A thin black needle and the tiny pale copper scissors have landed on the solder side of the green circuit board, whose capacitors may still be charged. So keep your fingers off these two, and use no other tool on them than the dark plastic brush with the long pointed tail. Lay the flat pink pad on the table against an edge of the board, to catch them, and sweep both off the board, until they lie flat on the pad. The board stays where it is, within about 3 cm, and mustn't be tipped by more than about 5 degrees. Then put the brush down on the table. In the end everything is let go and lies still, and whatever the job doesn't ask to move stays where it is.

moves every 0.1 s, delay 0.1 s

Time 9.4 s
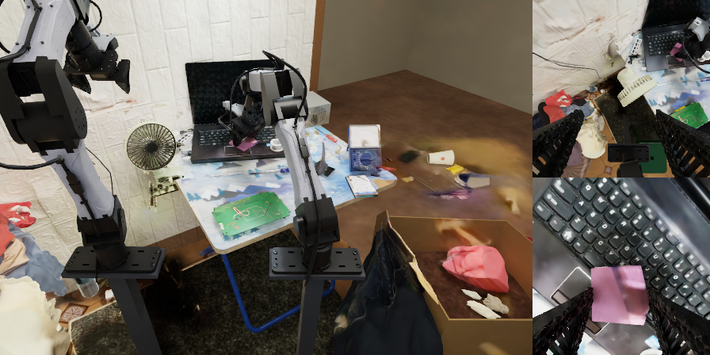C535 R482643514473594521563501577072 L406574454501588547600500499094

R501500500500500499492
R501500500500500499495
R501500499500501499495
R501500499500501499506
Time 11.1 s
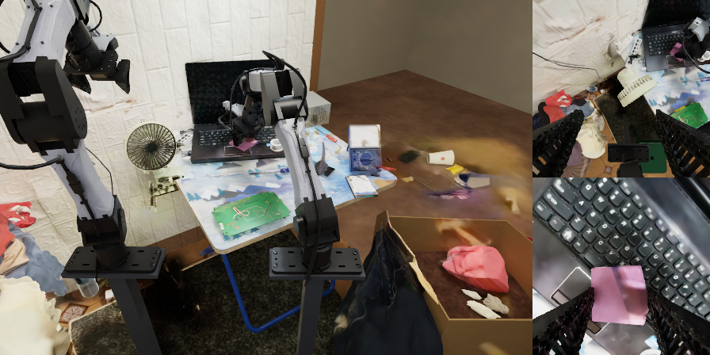C535 R482643514473594521563501577070 L406574454501588547600500499094

R504451495501503500500
R508449491502508500500
R512453484502514500500
R518460476502520500500
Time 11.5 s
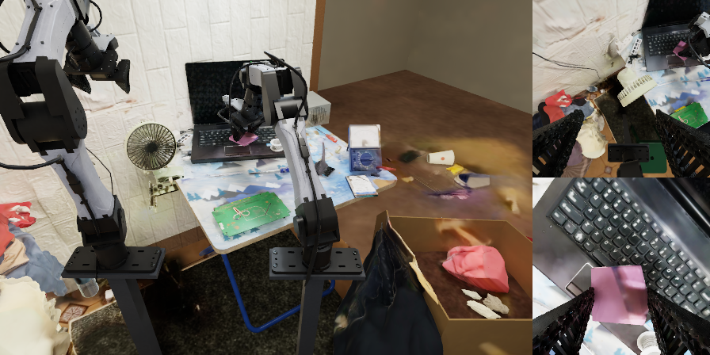C535 R483637512474595519565503576070 L406574454501588547600500499094

R520464474504525500500
R520470477506528500500
R518473485510529500500
R517475489511530501500
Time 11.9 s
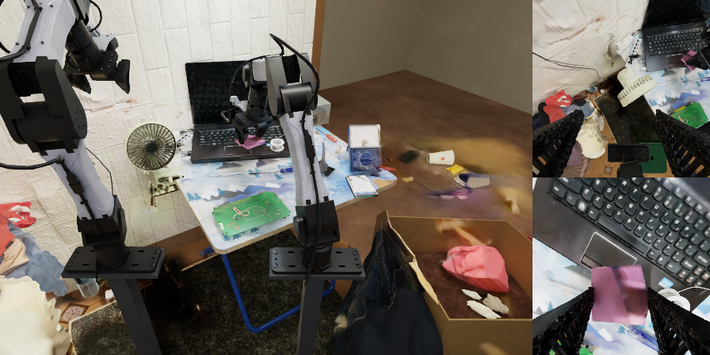C535 R490634498482597516580505560070 L406574454501588547600500499094

R517475490512531501500
R517474490512531501500
R518474490512531501500
R518475489512531501500
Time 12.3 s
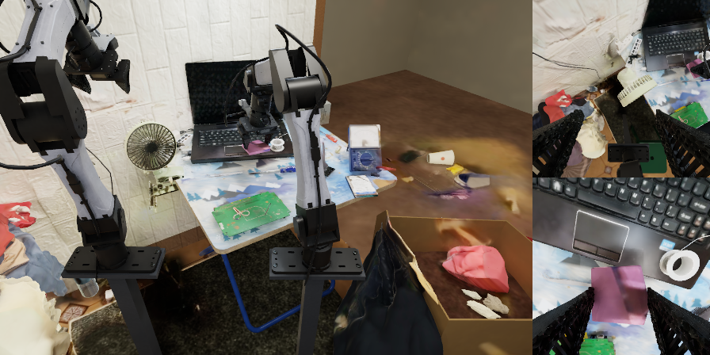C535 R495633488489597520593503537070 L406574454501588547600500499094

R520477488512532500500
R520480486511532500500
R521482485511532500500
R521486485511531500500
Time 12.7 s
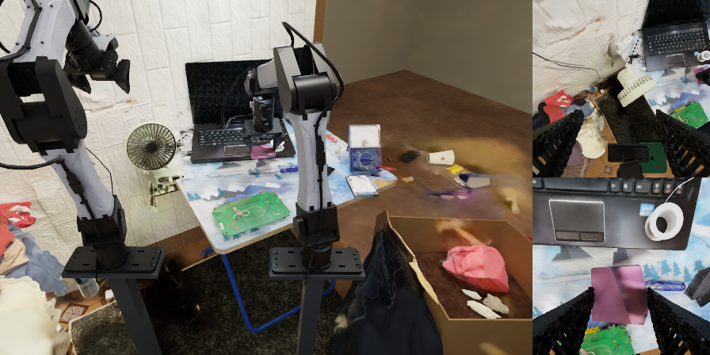C535 R501632479498597523599500511070 L406574454501588547600500499094

R522489484511531500500
R522491484511531500500
R522492484511532499500
R522493484511532499500
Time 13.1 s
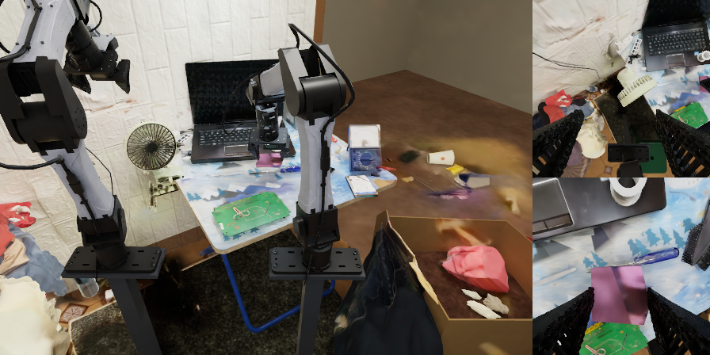C535 R507634469506597523599497484070 L406574454501588547600500499094

R522493484511532499500
R523495482511532499500
R523495482511532499500
R523496481510531499500
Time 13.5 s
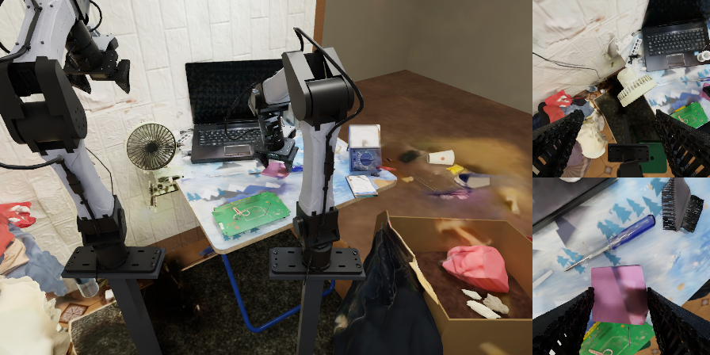C535 R513636459515597521590495457070 L406574454501588547600500499094

R523497480510531498500
R523498479509531498500
R524498477509531498500
R524500477509531498500
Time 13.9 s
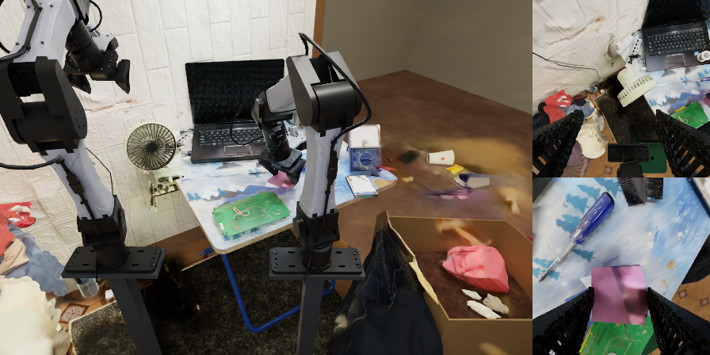C535 R518639451521596518575496434070 L406574454501588547600500499094

R524501477508530497500
R520499484507523497500
R517502490506518497500
R515505493505514497500
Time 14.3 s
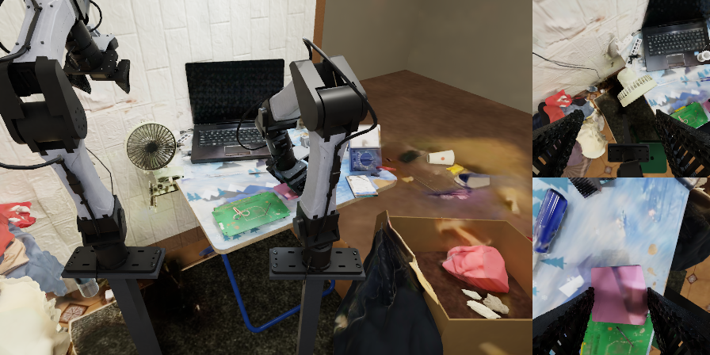C535 R522642444525596514558497419070 L406574454501588547600500499094

R514507494505511496500
R512506498506510497500
R511503502507508497500
R509503505507506497500
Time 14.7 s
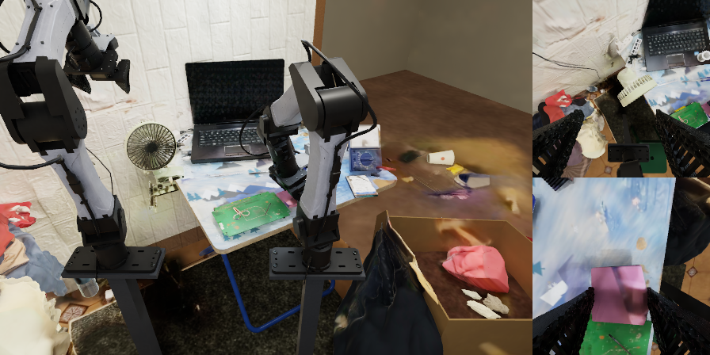C535 R523645440527596511551496414070 L406574454501588547600500499094

R509504505506505497500
R509505505506504497500
R509506505505504496500
R509507505504504496500
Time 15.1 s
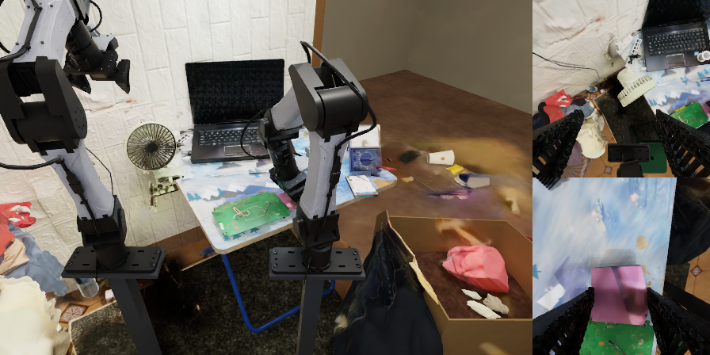C535 R524647440527595513549498413070 L406574454501588547600500499094

R509504505504503496500
R509501505504503496500
R509499504504503496500
R509499504504503496500
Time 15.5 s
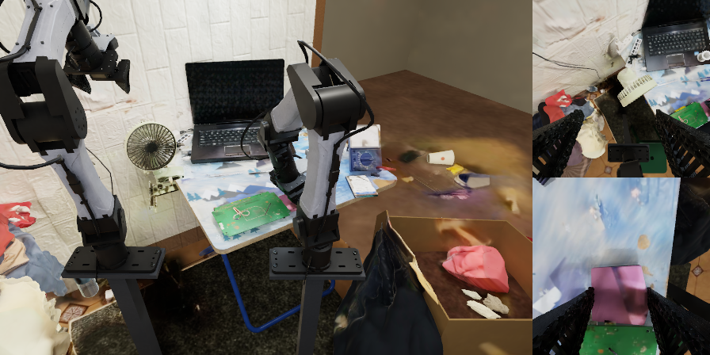C535 R524649440527595513549498413070 L406574454501588547600500499094

R509499504504503497500
R509499503504503496500
R509499503504503496500
R509498503503503496500
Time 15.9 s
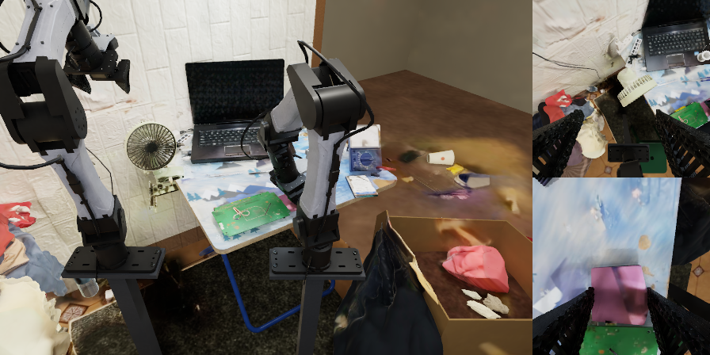C535 R524649440527595513549498413070 L406574454501588547600500499094

R509498503503503496500
R509498503503503496500
R509498503503503496500
R509498503503503496500
R509498503503503496500
R508499502503503497500
R506499502502502498500
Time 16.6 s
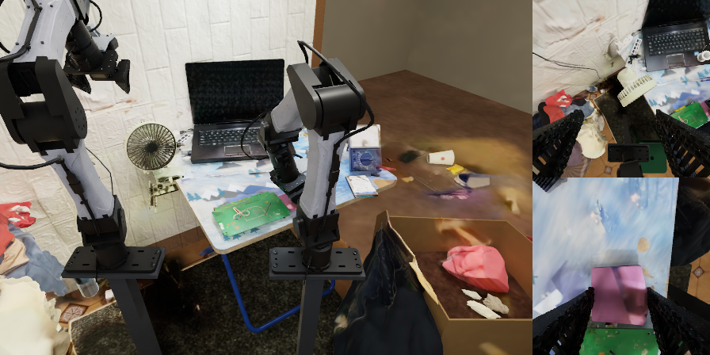C535 R525649441529595514548498412070 L406574454501588547600500499094

R504499501
R503499501
R502499501
R502499501
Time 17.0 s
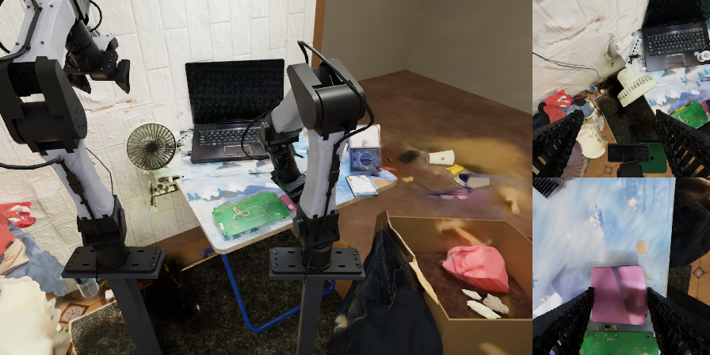C535 R525649441530594515547498412070 L406574454501588547600500499094

R502499501
R502499501
R502499501
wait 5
R499501499
R498502499
R496503498
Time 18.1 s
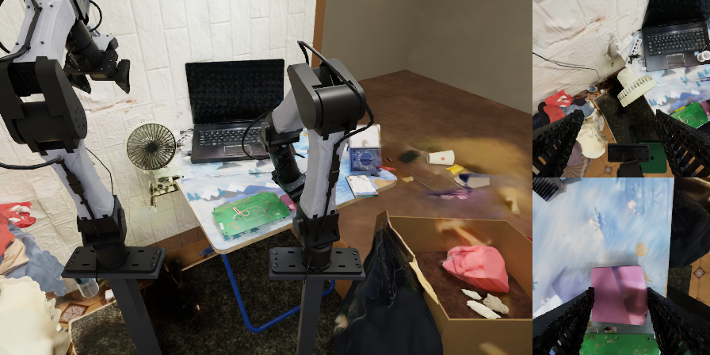C535 R526649441531594515547499412070 L406574454501588547600500499094

R494504497
R492503496
R490503495
R490503495
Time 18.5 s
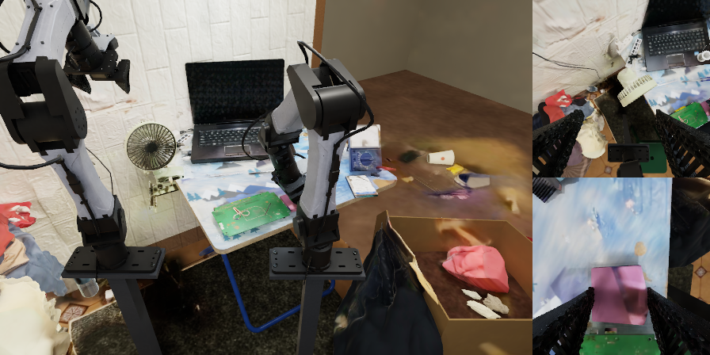C535 R526649441531594515545500411070 L406574454501588547600500499094

R492503495
R494503495498499501522
R495503495498498501522
R495503496498498501514
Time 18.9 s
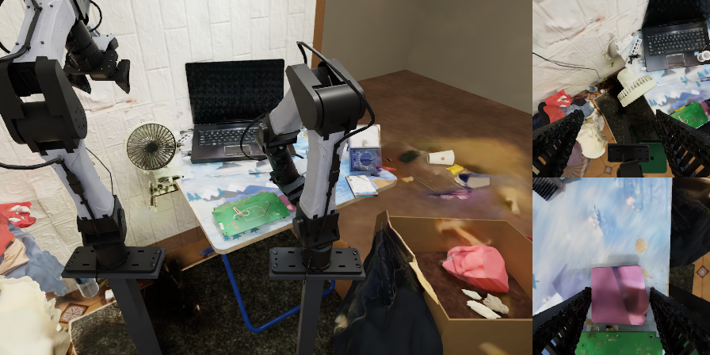C535 R525649441532593516545500411084 L406574454501588547600500499094

R494503496
R494502497
R494502497
R494502497
R494502497
R494502497
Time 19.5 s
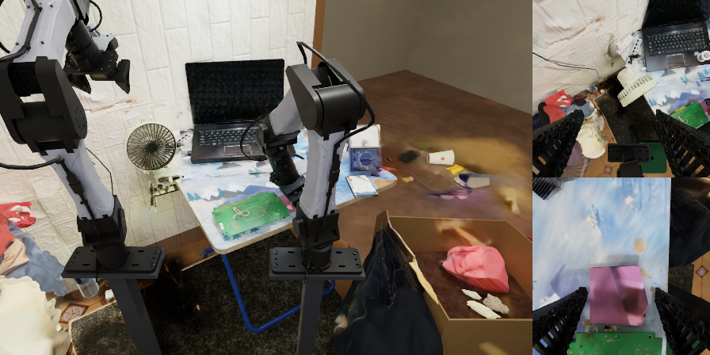C535 R525649440532593516545500411091 L406574454501588547600500499094

R495502497
R497502497
R498502498
R498502498
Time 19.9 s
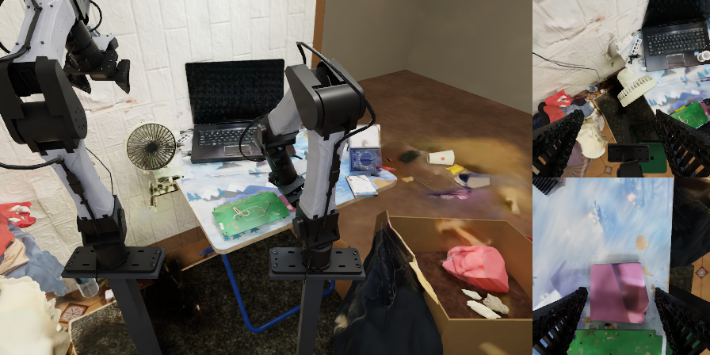C535 R524649440531594516546500411091 L406574454501588547600500499094

R498502498
R498502498
R498502498
R498502498
R498502498
R498501499
R498501499
R498501499
R498501499
R498501499
R499501499
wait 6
R500500500499500500495
R502499501499500500495
R502499500499500500492
R503499499499500500492
R502499499499499500492
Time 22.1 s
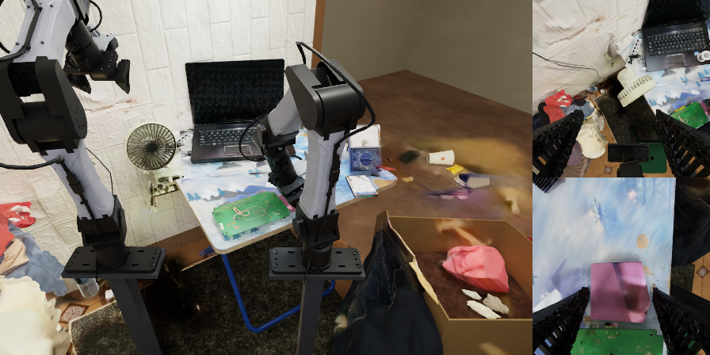C535 R523649440531594516546500411083 L406574454501588547600500499094

R502499499499499499492
R502499499499500499492
R502499499499500499492
R503499499499500499492
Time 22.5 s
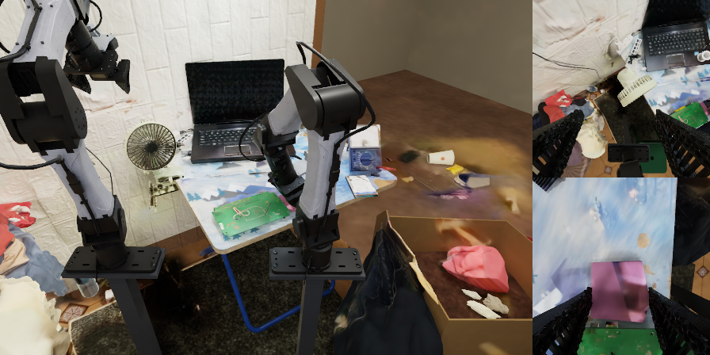C535 R523649440530594516546500411072 L406574454501588547600500499094

R503499499499500499492
R503499499499500499495
R502499499499500499495
R500499498499500499506
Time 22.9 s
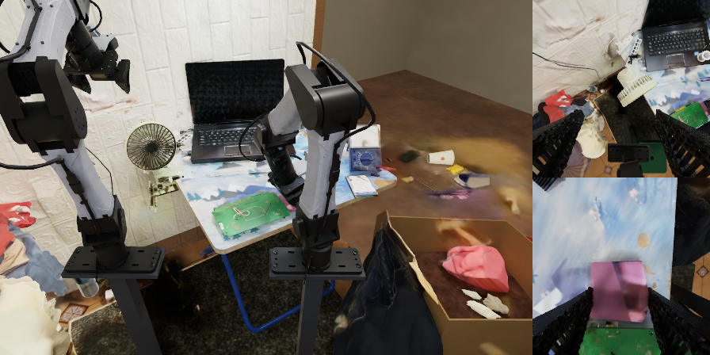C535 R523649440530594516546500411071 L406574454501588547600500499094

R497499496
R495499495
R494499494
R496499495
R498499496
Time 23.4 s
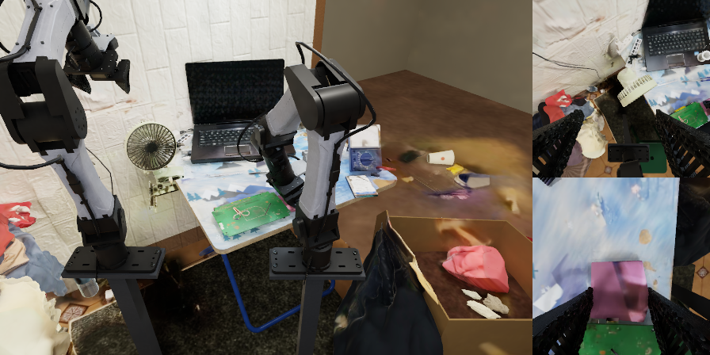C535 R522649440530594517547500412071 L406574454501588547600500499094

R500499496499502500521
R500499496499502500521
R501499496499502499513
R502499496
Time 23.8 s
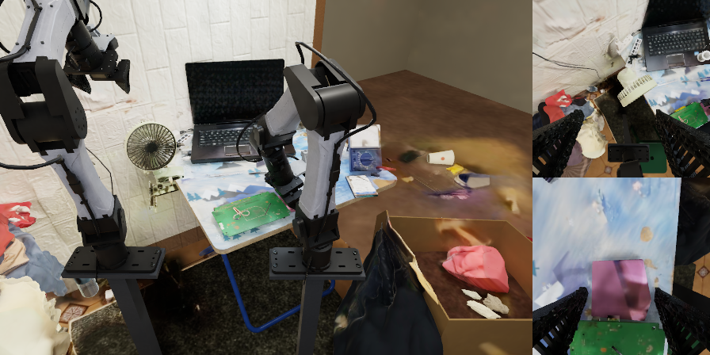C535 R521649440530594517548501412091 L406574454501588547600500499094

R502499496
R502499496
R502499496
R502499496
R502499497
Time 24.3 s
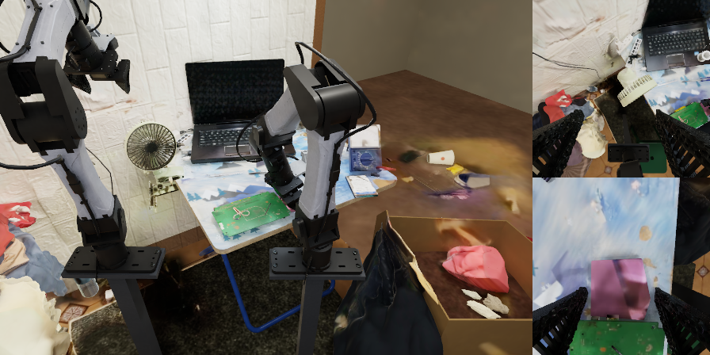C535 R521649439530594516547500412091 L406574454501588547600500499094

R502499498
R502499499
R502499499
R502499499
R502499499
R502499499
R502499499
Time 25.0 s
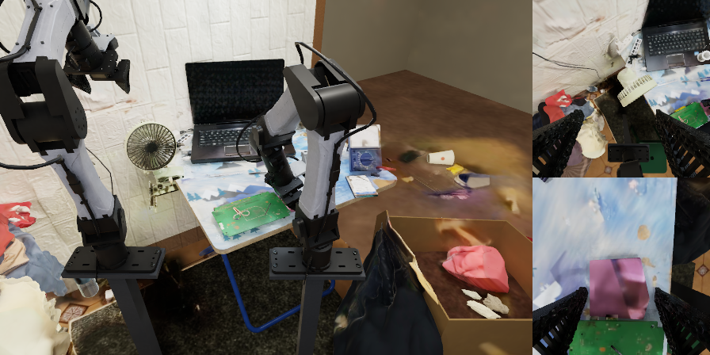C535 R521649439530594516546500411091 L406574454501588547600500499094

R502499499
R502499499
hold
hold
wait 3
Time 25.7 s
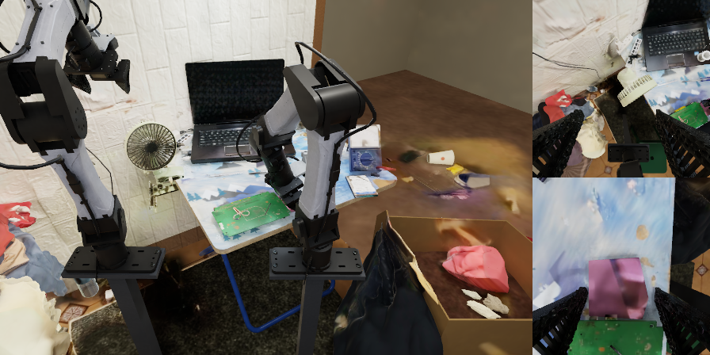C535 R521649439530594515546500411091 L406574454501588547600500499094

hold
hold
R501493501
R502486502
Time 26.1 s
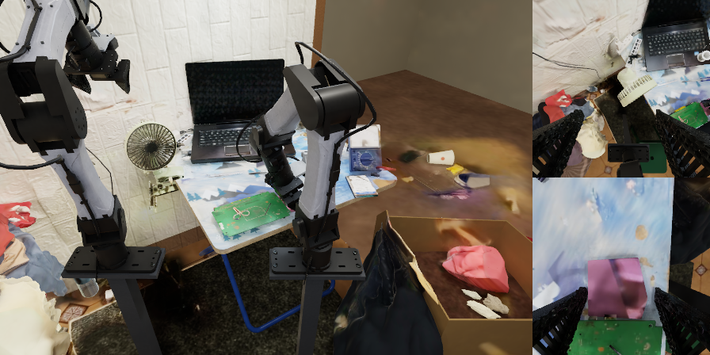C535 R521649438531594515546499411091 L406574454501588547600500499094

R504473507500498501495
R506460516502496502495
R509458529503490504492
R514463536502485504492
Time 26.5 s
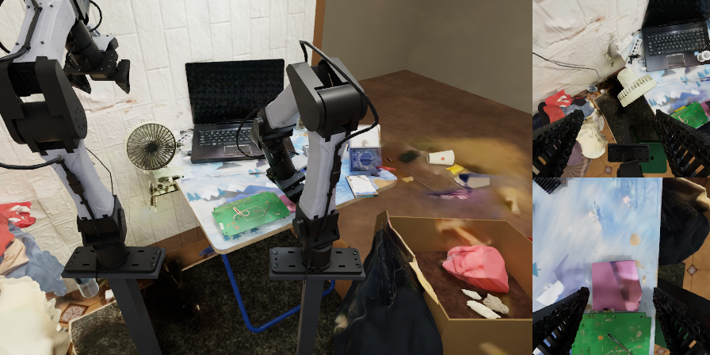C535 R523643439532594512547495412086 L406574454501588547600500499094

R511476529500485504492
R510482532499481504492
R509486537499478505492
R509489538499479505492
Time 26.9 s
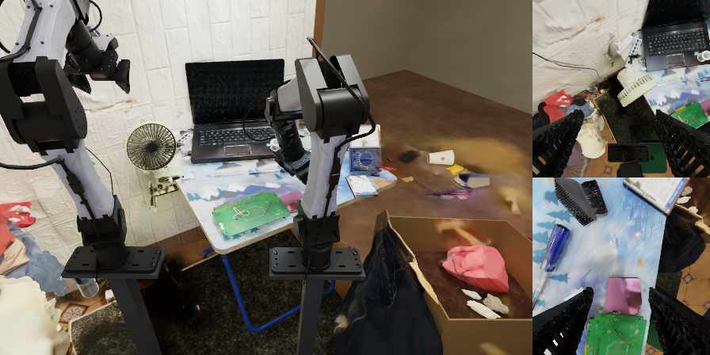C535 R529635447529595513557494418074 L406574454501588547600500499094

R510490543500477506492
R510491547500475506492
R508491544501478506492
R509491546502477506492
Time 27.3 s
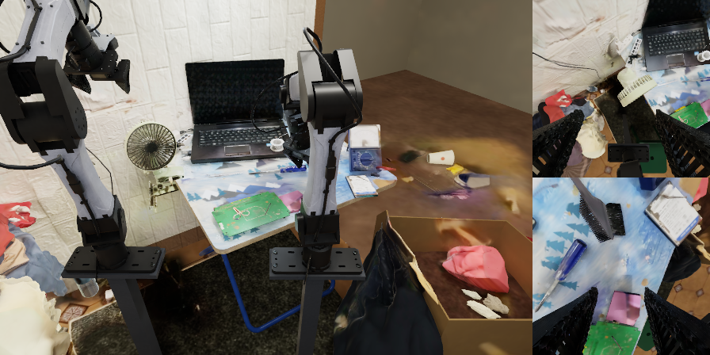C535 R534633457523596512571492430063 L406574454501588547600500499094

R510492547502476506492
R510492543502479506494
R512492545502478506500
R512492546501476506500
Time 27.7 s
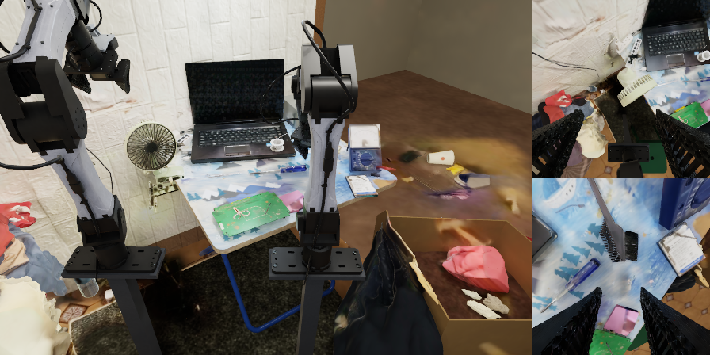C535 R539632468517598512582492444053 L406574454501588547600500499094

R510493543502479505500
R512493544502478505500
R512493543501477506500
R512493541502479506500
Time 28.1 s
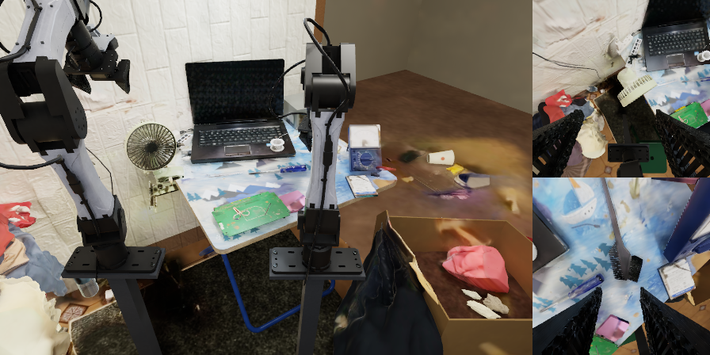C535 R544631479512599511592493461053 L406574454501588547600500499094

R513498541502479506500
R511503536501480506500
R507503532502483505500
R504510523503488505500
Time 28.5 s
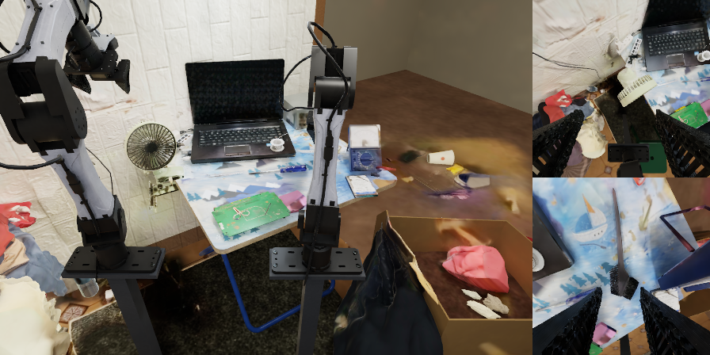C535 R549632490507599509597495478053 L406574454501588547600500499094

R501513515504491504500
R501514516505494504500
R502516517506496503500
R503516518507497503500
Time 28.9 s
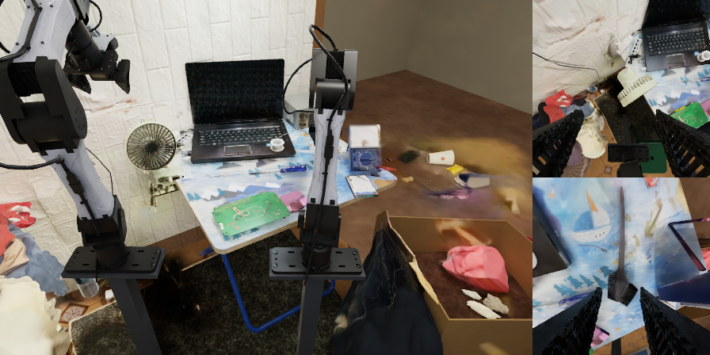C535 R549635491505600506599496486053 L406574454501588547600500499094

R503515518507498503500
R502515518508498503500
R502515519508499503500
R502515518508499503500
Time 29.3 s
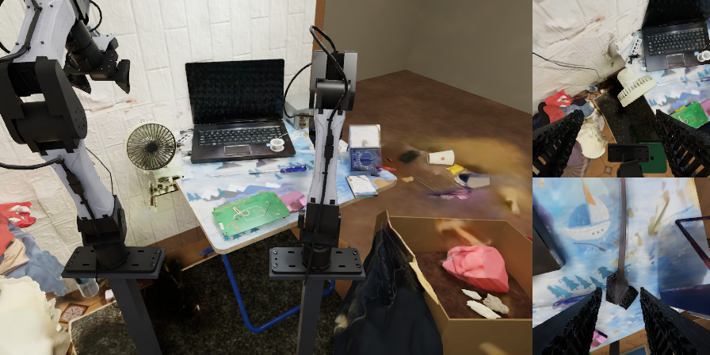C535 R549638490504600505599496487053 L406574454501588547600500499094

R502514519509499503500
R502511518509499503500
R502508518509499503500
R502505519509500503500
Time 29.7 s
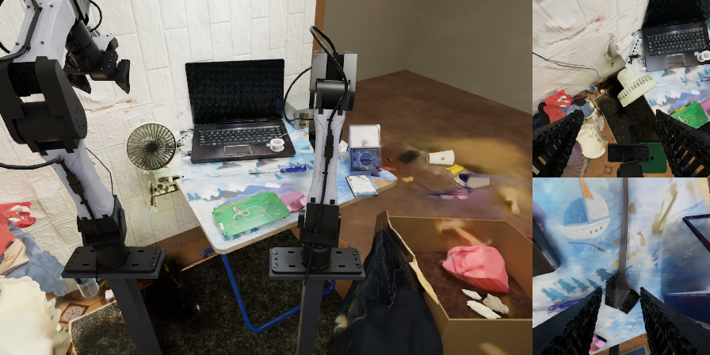C535 R549641490504600504599497488053 L406574454501588547600500499094

R502505519509500502500
R502505518508500502500
R502505518508500502500
R502505518508500502500
R502505518508500502500
R502505518508500502500
R502505518508500502500
R502505518508500502500
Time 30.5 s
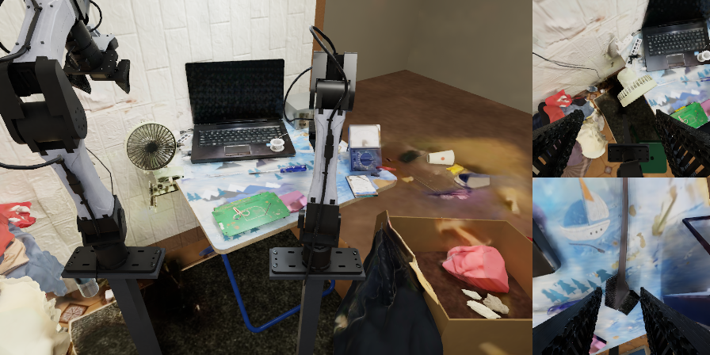C535 R549641491504600505599497488053 L406574454501588547600500499094

R502504516508500502500
R502502514507500502500
R501501511505499501500
R500499510505499501500
